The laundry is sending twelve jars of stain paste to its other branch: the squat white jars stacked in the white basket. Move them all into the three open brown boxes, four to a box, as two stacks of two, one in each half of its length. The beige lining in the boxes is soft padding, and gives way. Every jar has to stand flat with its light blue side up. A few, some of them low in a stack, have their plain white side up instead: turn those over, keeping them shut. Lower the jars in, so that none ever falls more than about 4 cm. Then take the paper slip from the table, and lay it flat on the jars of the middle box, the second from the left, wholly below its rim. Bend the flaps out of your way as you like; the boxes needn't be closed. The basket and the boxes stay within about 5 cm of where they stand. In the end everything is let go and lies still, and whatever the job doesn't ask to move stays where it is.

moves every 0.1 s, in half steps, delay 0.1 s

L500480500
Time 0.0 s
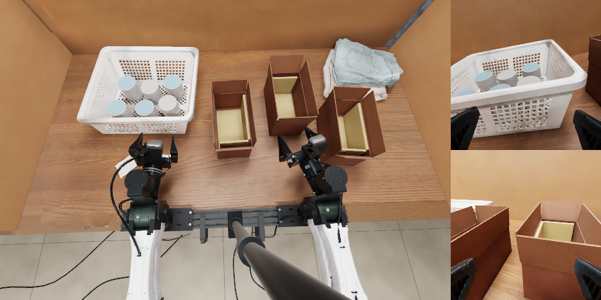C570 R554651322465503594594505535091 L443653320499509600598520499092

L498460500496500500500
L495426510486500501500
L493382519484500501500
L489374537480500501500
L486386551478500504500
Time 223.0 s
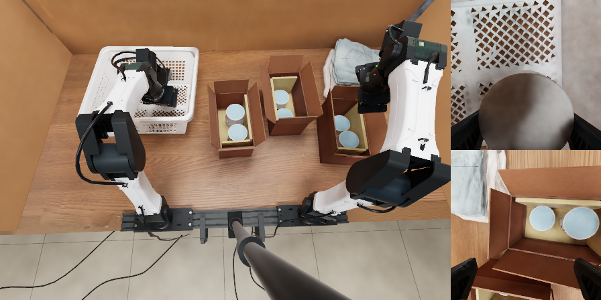C570 R605636346528592528501529404090 L441670364504595530599500487072

R476476552530488506500 L519380515521494490490
R470478558535486508500 L529370512521492486490
R465484549533484510500 L541362515525490480490
R463476543535484510500 L549358517528488474490
R461470541535482510500 L553360514528486470490
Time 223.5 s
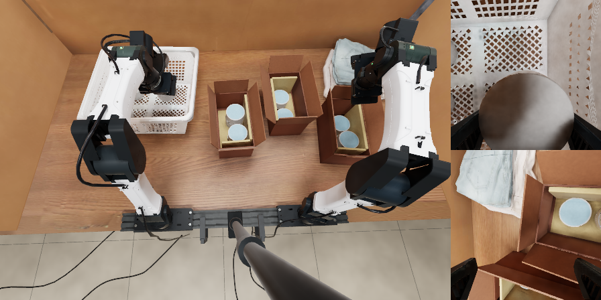C570 R602637357522587545506545411090 L444658366507594533600495492072

R468468524526486506500 L543386507522490474490
R468468524528484506500 L548390503520490473490
R464468533535482508500 L556388498520488469490
R462466535535482508500 L560384500520488467490
R454466531535478508500 L568380495519488461490
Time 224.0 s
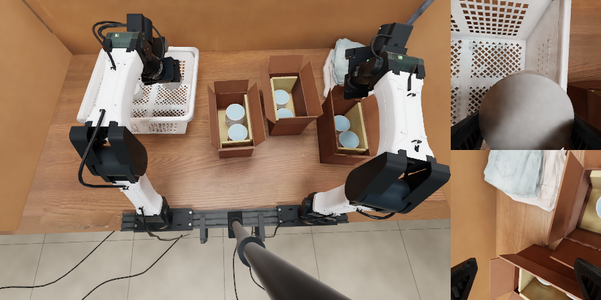C570 R597636365515577561511561421090 L452646368517590540598482500072

R450464534539476507500 L572380493519486455490
R456464523534478506500 L563392490517488459490
R451460519536476505500 L571402485515488455490
R446452524542472505500 L579410482517488451490
R437446522546468505500 L589416476514488443490
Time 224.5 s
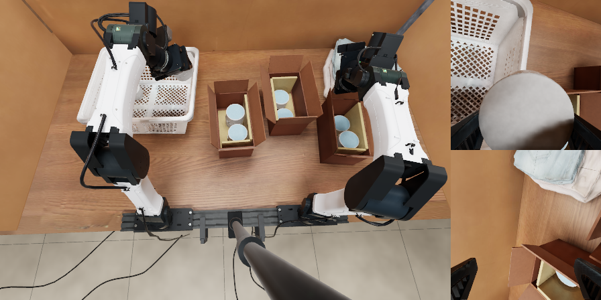C570 R590634373505562578517577438090 L464636370532583546592461508072

R431446515544466505500 L591434459506492439490
R430442505544464503500 L591442451500494438490
R430436499546464503500 L589446448497496436490
R429424489546464501500 L588440440496500436490
R426416481544462499500 L585436432492504436490
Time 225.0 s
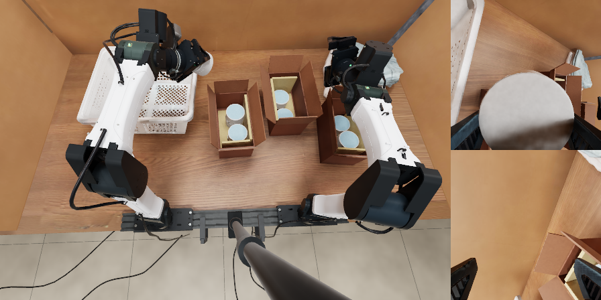C570 R580628379488535593523592468090 L481630368553566553573432511072

R426408473546462497500 L583432424490508439490
R428404469548462495500 L581432420488512439490
R427410459546462493500 L574430415484514441490
R429414453545462491500 L570430411482518443490
R428418443545462489500 L564430407478522447490
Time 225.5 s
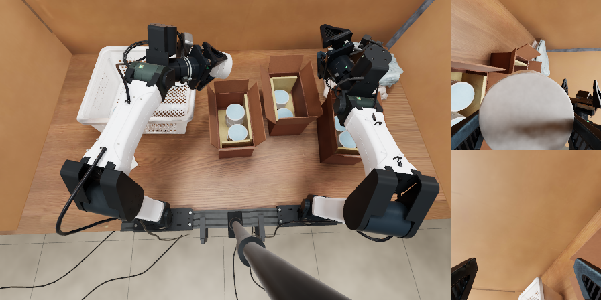C570 R568614377469507595528596502090 L497623359574546549546412514072

R430420439545462489500 L560428406476524450490
R431428431545462487500 L555428404475526452490
R433432427545464485500 L553430402471528456490
R432442421543464483500 L550446410465530462490
R432448417543464483500 L547462421462530467490
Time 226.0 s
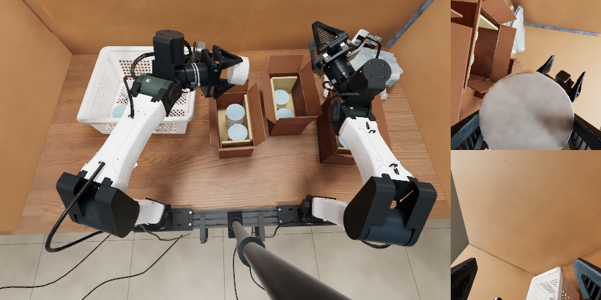C570 R556601368450482585529589536090 L509614347589529534522405525072

R436456412543464481500 L541484431458528471490
R438466410543466479500 L538500439454528475490
R438482410540466477500 L529506450461524483490
R442496416538466477500 L521506460469522488490
R455502437529474480500 L514506471479516491490
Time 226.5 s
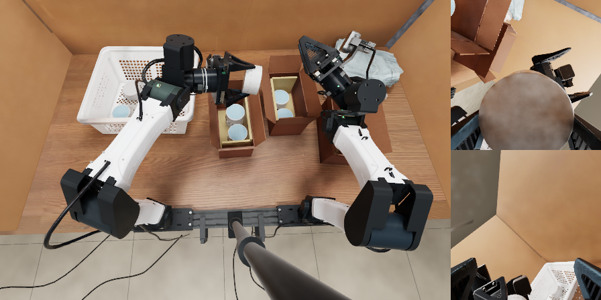C570 R544595354431467564526571565090 L517613338597521516512411544072

R464512450521478482500 L508500475487512493490
R469520460517482485500 L502498478494510496490
R474522466515484485500 L501498480496508496490
R478522471511486487500 L501496482498508498490
R482516475511488489500 L501498482498508498490
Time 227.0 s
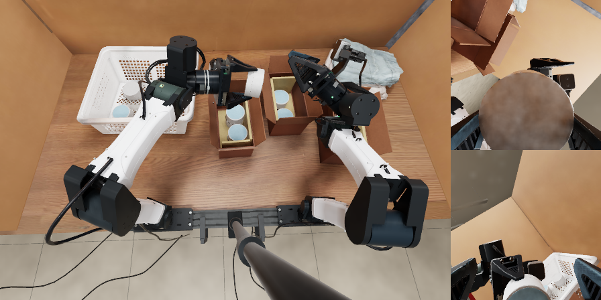C570 R538597346421465550522560577090 L519614337597520512511414550072

R484510479509490491500 L501496482500508498490
R487510483509492491500 L501494484500508496490
R487510481509492491500 L501494484500508496490
R489510481509492491500 L501496484500508498490
R489510481510494493500 L501496484500508498490
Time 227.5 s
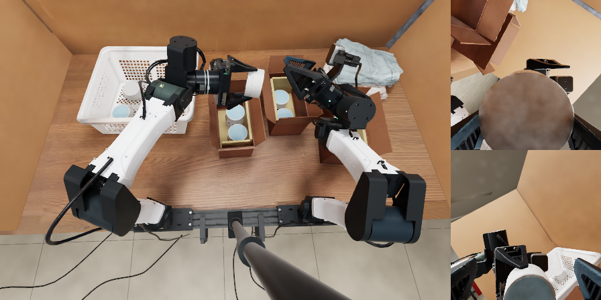C570 R536599343417466544520556581090 L519614337597520512511414550072

R491508485508496493500 L501496484502508498490
R493504488506496496500 L501494484502508498490
R497500490508498495500 L501494484502508498490
R497500492506498498500 L501494484502508498490
R498500494506498498500 L501492484502508498490
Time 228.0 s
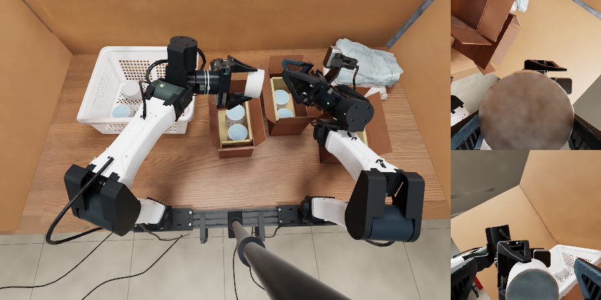C570 R535600342415467542519554582090 L519614337597520512511415551072

R498500494 L501492484502508498490
R498498494 L501492486504506498490
R497498492 L501492488504506498490
R497498492 L499492488504506498490
R497498492 L499492488504504498490
R497498492 L499492488504504498490
R497498492 L499492488504504498490
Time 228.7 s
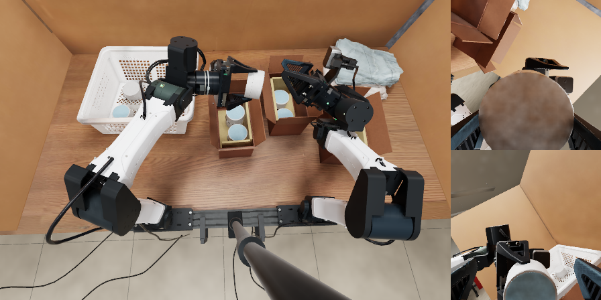C570 R535600342415467541519553582090 L519614336597520510512415551072

R500498494 L499492488504504498490
R500498496 L499492488504504498490
L499492488504504498490
L499492488504504498490
L499492488
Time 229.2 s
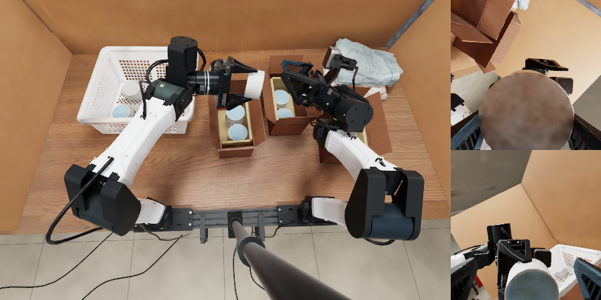C570 R534600341415467540519552583090 L519614336598520510512415551072

L499492490
L499492492
L499490492
L500492494
L498492494
L498492494
L498492494
L498490494
L498490496
R482504505 L498490496
R467510510 L498490496
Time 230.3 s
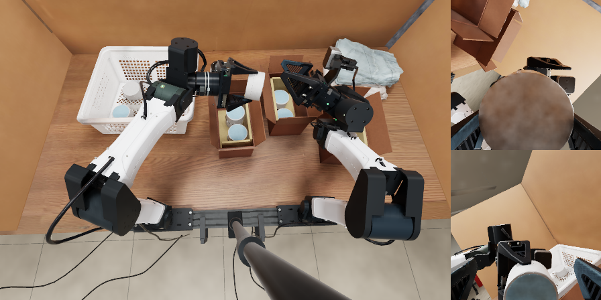C570 R534600341414467540519552583090 L519615335598519509512415551072

R449516514 L498490496
R443516518502506502500 L498490496
R453526513502508502500 L498490496
R470532506504510502500 L498490496
R484534505500510502500 L498492496
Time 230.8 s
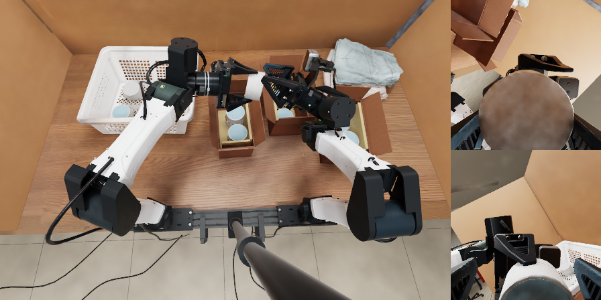C570 R523604341413468537516552584090 L519614335598519509512415551072

R492532503500510502500 L500496498
R498526500500508502500
R500524500500506502500
R500522500
R498522500
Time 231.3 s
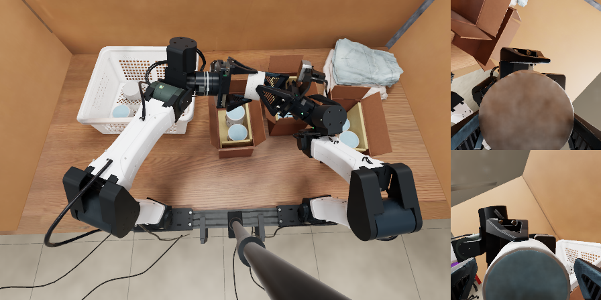C570 R521610339414467538518550584090 L519614335598519509512414550072

R498522500
R498520500
R498520500
R500516502
R500510504
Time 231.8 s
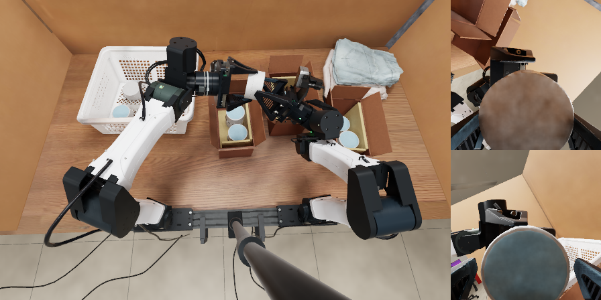C570 R521613337414467538518550584090 L519614335598519509512414550072

R500506506
R500506506
R501506508
R500504506
R500504506
R500504506
R500504506
R500504506
R500504506
R500504506
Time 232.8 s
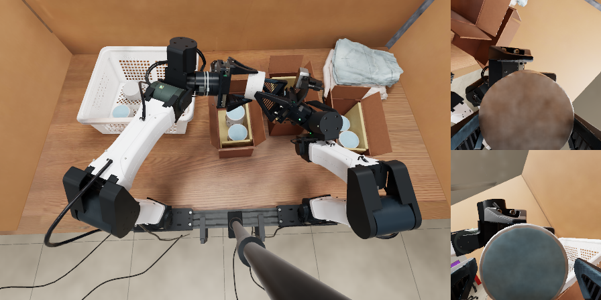C570 R521613337414467539519551584090 L519614335598519509512414550072

R500504504
hold
hold
hold
R500502500498500500460
R500502500498500500460
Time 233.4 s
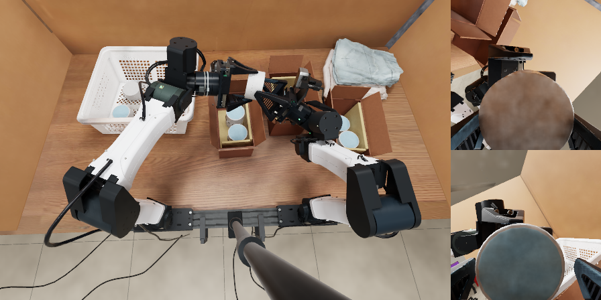C570 R521613338414467540519551584081 L519614335598519509512414550072

R500502502498502500460
R500502502498502500460
R500502502498502500460
hold
hold
L500498498500502498520
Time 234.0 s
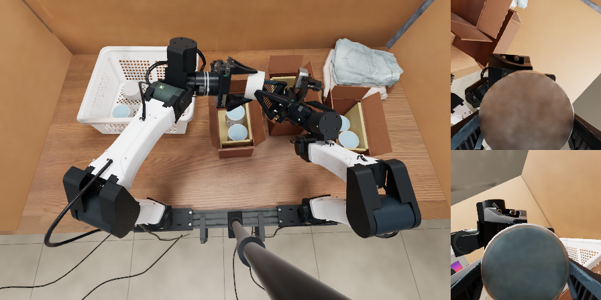C570 R521613337414467540519551584072 L519614335598519510512414550072

L500496498500502498520
L484498503498502500516
R502486498 L465502511496496502500
R502486504506502500490 L455508539492484507500
R503488512506504498490 L447512566493474513500
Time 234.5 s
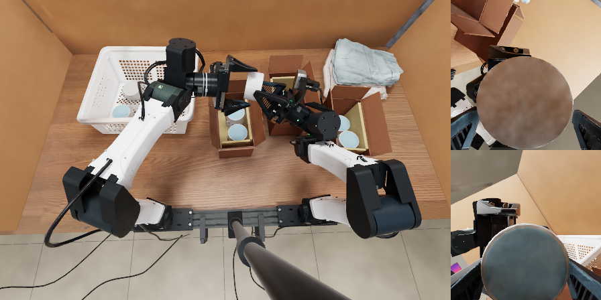C570 R521616338415469542520554582072 L517615334598519507512416553090

R503488514506504498490 L453510571495472512500
R505486536509510491490 L456518587495466516500
R506486560513516485490 L453538598487462521500
R506480560517518485490 L458542591487464519500
R513476567523522478490 L452544592489462521500
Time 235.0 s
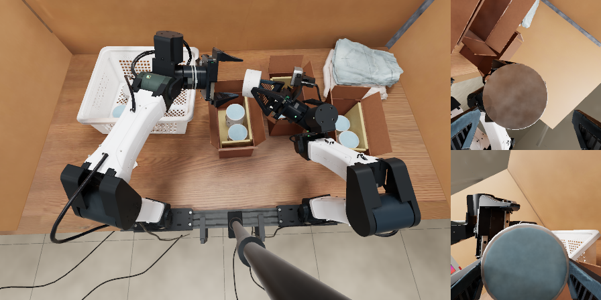C570 R520619344415476546527555579072 L509617344594527520510421561090

R520480579522524472490 L446544590486460523500
R521476573524522474490 L448540584487462521500
R523476575528522470490 L440544584485462521500
R526480580526522466490 L434550583482460523500
R523476567526518472490 L441542572485466519500
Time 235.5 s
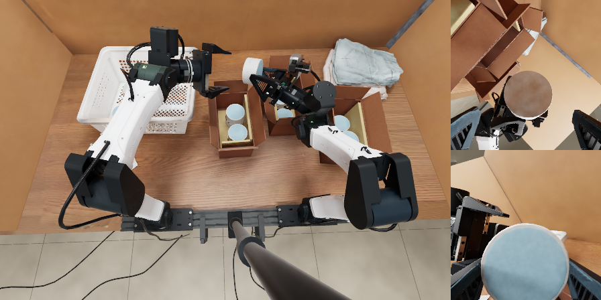C570 R522623357418491557547548574072 L501623355586539533506428569090

R529474566528518466490 L437544571485464521500
R533478572525516460490 L431548571482462523500
R542476577527516452490 L419554576480458525500
R546474577529514450490 L411560574480456527500
R547468569530510446490 L407562569480456527500
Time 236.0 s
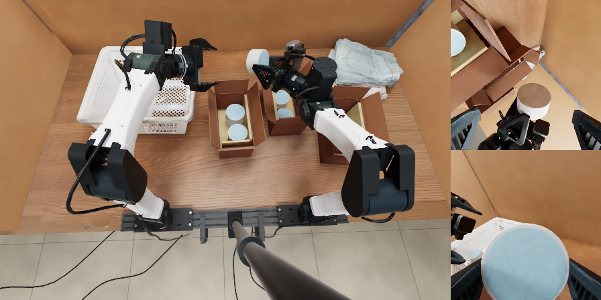C570 R528628371425511566565532569072 L492629364574552543500436577090

R549464565532506446490 L404560565480458527500
R554462556530502444490 L400560559478458528500
R556460552528500444490 L397560553478458530500
R559452542528494444490 L395560547478460530500
R559444538528490444490 L393558544478460530500
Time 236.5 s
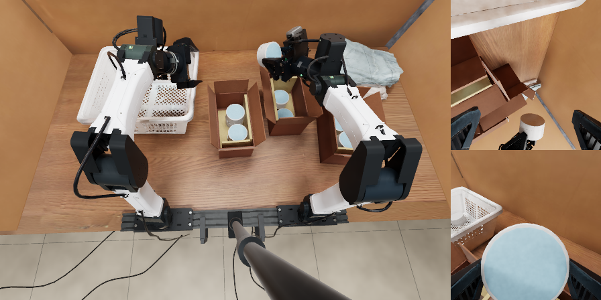C570 R538630380437536569575504566072 L477638372555567549491446584090

R560438528526486446490 L388558538476460530500
R560434520524484446490 L388560532476460532500
R559438508520480446490 L388558526476462532500
R556440502518476449490 L385558522476462532500
R554446494517470451490 L383556516474462532500
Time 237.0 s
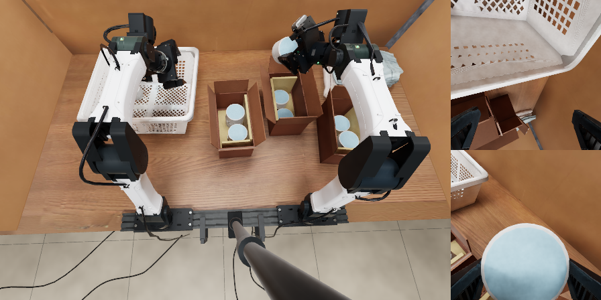C570 R549626381449558564566479572072 L461646375535581547482456588090

R551454488513468453490 L380556510474462534500
R545464479511464457490 L382554504474464534500
R540472473507462459490 L380552500474466534500
R532486466504458466490 L379548494472466534500
R526496464500458470490 L377548489472466536500
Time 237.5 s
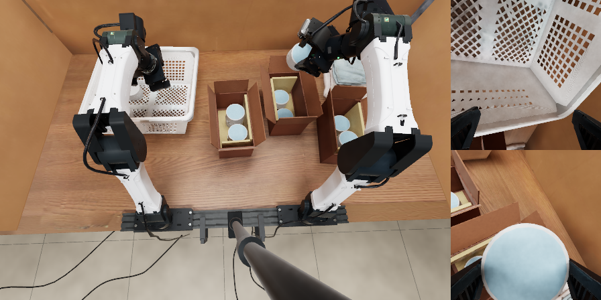C570 R558624372458576549542468585072 L444653375514591539472466590090

R515494481505468482490 L403538493480474529500
R505508482501468488490 L403536487478474530500
R498524470493466490490 L398536479474474530500
R496520474494472496490 L409534484478476528500
R492526474492472497490 L402534479476476530500
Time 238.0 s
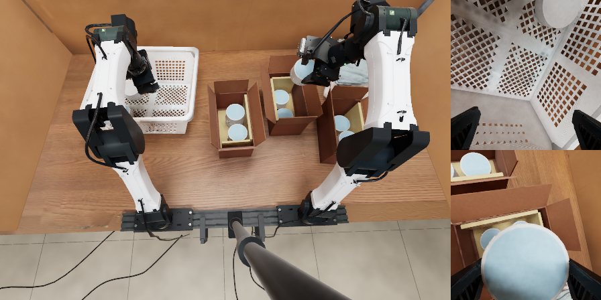C570 R560629363462587532517472595072 L430657372497596528464473589090

R487536463484470499490 L398534471472474532500
R488536469484474501490 L408528474476478528500
R489538485486478503490 L400528471474476530500
R485536493486480505490 L397526463472476532500
R483534493486484505490 L399524463472478532500
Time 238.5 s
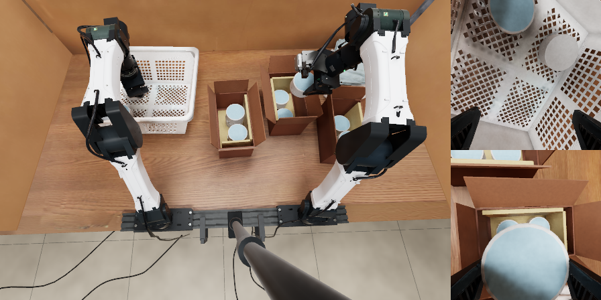C570 R561636357463591517501481598072 L417660367483597515457479588090

R484524499490490507490 L397522459470478534500
R486510503497494508490 L401518457470480534500
R486504503497498510490 L405516461472480532500
R486504503497500510490 L417514464476484528500
R486502503497500510490 L430522471480486525500
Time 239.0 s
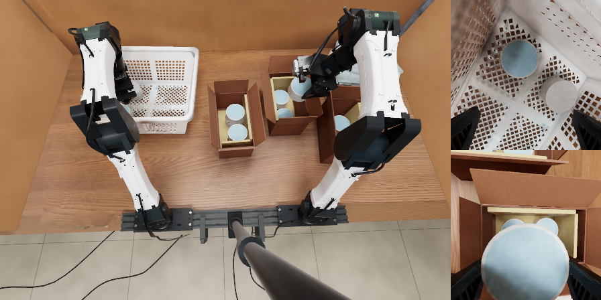C570 R560640356464593511494486599072 L404661361469595499450485585090

R486502503497500510490 L440526474481488521500
R486500503497500510490 L448532474481490519500
R486500505497502510490 L452536473479492516500
R486498505499502510490 L458538473479492514500
R486496505499502512490 L462542475481494511500
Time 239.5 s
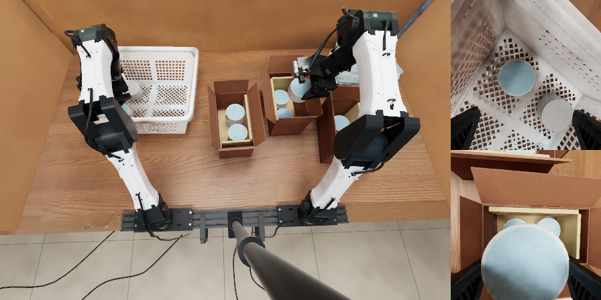C570 R560641356464593510494487599072 L399662359463593495448484584090

R486496505501502512490 L468546476481494511500
R486496505501502512490 L470546476483494509500
R486496503499502512490 L470542478483494509500
R486494503499502512490 L472534478485496509500
R486494503499502512490 L472530478485496509500
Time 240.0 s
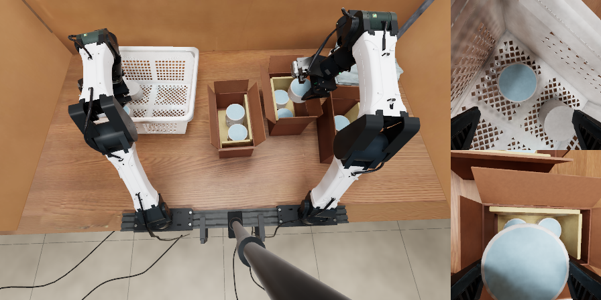C570 R560641356464593509494488599072 L398665359462592493448484584090

R486494505501502512490 L472528476485496509500
R486494505501502512490 L472522478485494509500
R486494503499502512490 L472520478485494509500
R486494503499502512490 L473518480487496509500
R486494503499502512490 L473518482487496509500
R486494505501502512490 L472518478485496509500
R486494505501502512490 L472518478485496509500
R486494503499502512490 L473518480487496509500
R486494503499502512490 L473518480487496509500
R486494505501502512490 L472518478485496509500
R486494505501502512490 L472518478485496509500
R486494503499502512490 L473518480487496509500
R480510501493500511490 L462546473480492505500
R472526502489498511490 L453574463474490504500
R472530504489498511490 L451580461472490502500
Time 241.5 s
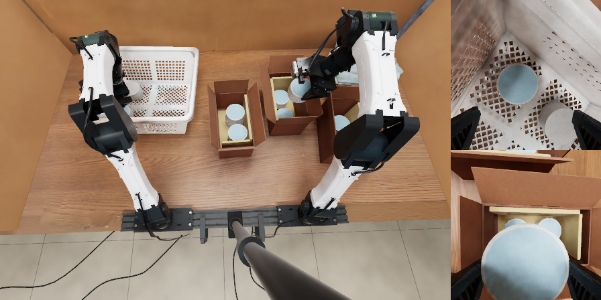C570 R560642356464593509493488599072 L397667358462592492447485583090

R476550502483500509490 L461596465468492500500
R482564501478502508490 L474602470468496498500
R486580503482504507490 L480600475470498498500
R486586505487506509490 L480594475474498498500
R488582501491506509490 L480572477478498500500
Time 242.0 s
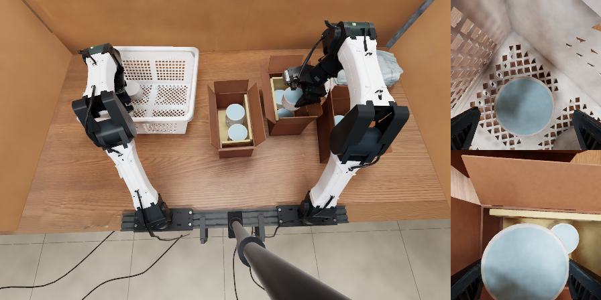C570 R558654356465594498491498600072 L394681356466592480444497583090

R488574499493506509490 L480556477480498501500
R488550499495506510490 L480542477482498503500
R486540499495506510490 L489524489488502505500
R486536503497506510490 L498510498492504507500
R488534501497506510490 L500506500492506507500
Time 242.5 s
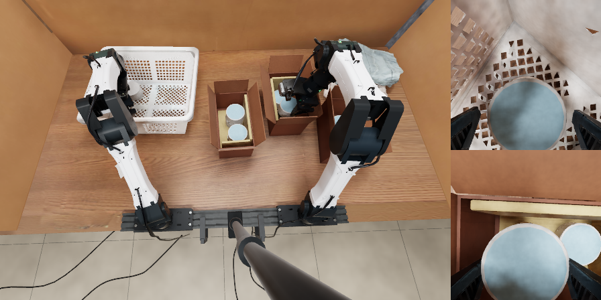C570 R558667355466594497491500600072 L394687355467592477444501583090

R488532501497506510490 L498506498492504507500
R488528501497506510490 L494506496492504507500
R488524501497506510490 L489506493492502507500
R488520501495506510490 L487506493492502507500
R488518503497506510490 L487506493492502507500
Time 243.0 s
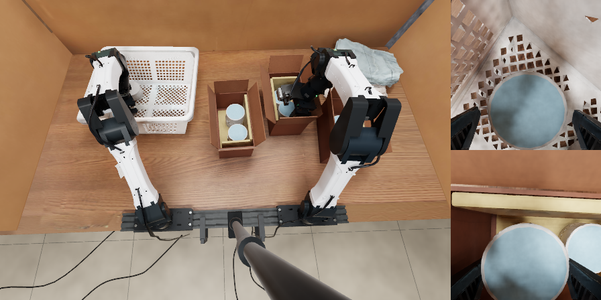C570 R558673355466594497491500600072 L396687356467592478445501583090

R488518505497506510490 L487506493492502507500
R492514505497508510490 L487506493492502507500
R498508504497510510490 L487506493492502507500
R498506504497510510490 L487506493492502507500
R494504504497508510490 L488506495494502506500
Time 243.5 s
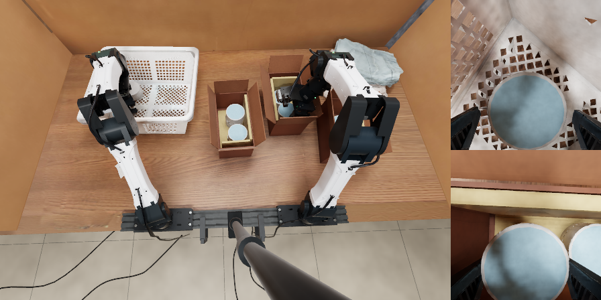C570 R558675355466594496491500600072 L395687356466591477445500583090

R494504504497508510490 L490508497494502504500
R494504504497508510490 L494508496
R494504504497508510490 L496508498
R494502504497508510490 L496506498
R494502504499508510490 L498506498
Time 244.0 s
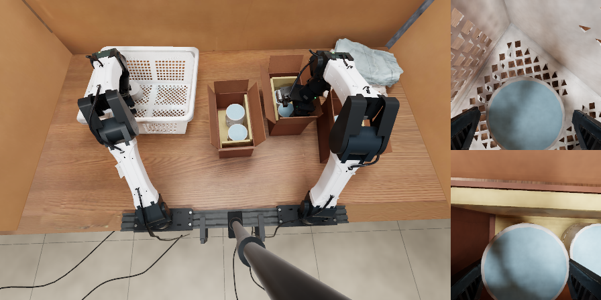C570 R558676355465594496492502600072 L394687356464590476446500584090

R494498504499506510490 L498506498
R494496504501504508490 L498506498
R494496502501504508490 L498506498
R494496502501504508490 L498506498
R494496502499504508490 L498506498
R494496502499504508490 L498506498
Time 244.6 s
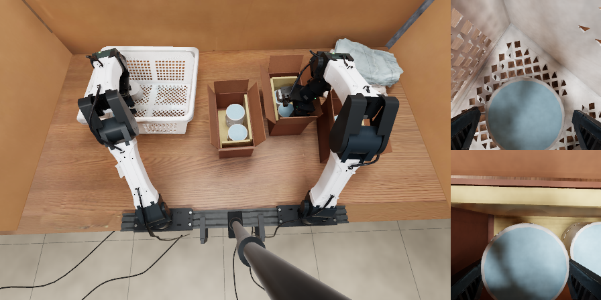C570 R559676355464593496493501600072 L394687356464590476446500584090

R494494502501504508490 L498504498
R494494504501502508490
R494494502501502508490
R494494504501502508490
R493482511504502506515 L498490500502498500460
R493470517511504507515 L498482500504500500460
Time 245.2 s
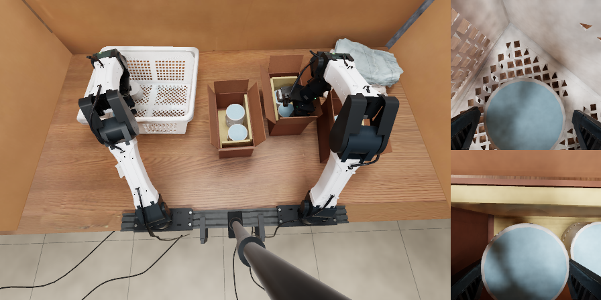C570 R559677355464593496493502600072 L394687356464590476446501584081

R494444523515502507513 L500462502506500502460
R494418523516502505500 L504440504508502501460
R493386521516502505500 L521412507510512499460
R493368515516502505500 L535388514512522499490
R493352513518502505500 L557360514514534497490
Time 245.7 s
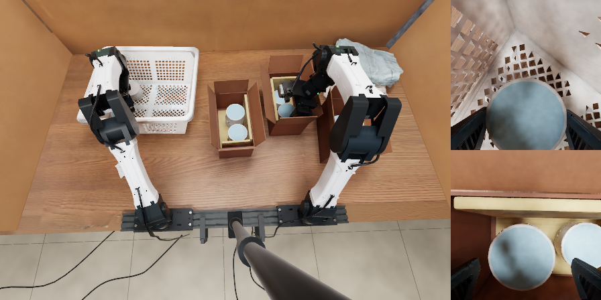C570 R558669356463593496493502600085 L395684354465590473448505585072

R493344511522502504500 L569334517520542497490
R493384511520502505506 L551362514522530498490
R494398506525502506506 L551364506524532500490
R494400500526502506500 L556366496520536499490
R496408498525502506500 L561368486518538499490
